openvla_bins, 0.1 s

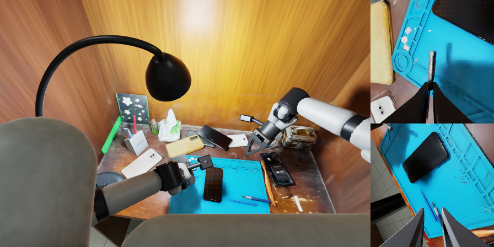R 238 106 682, -53 76 38, 56 -2 83, 20. L 3 183 694, 20 27 94, 32 89 -32, 6. Base. Camera 705, 0 -70 -72

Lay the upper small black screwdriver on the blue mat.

112 129 119 117 117 127 66 140 128 124 142 145 145 5 128 128 128
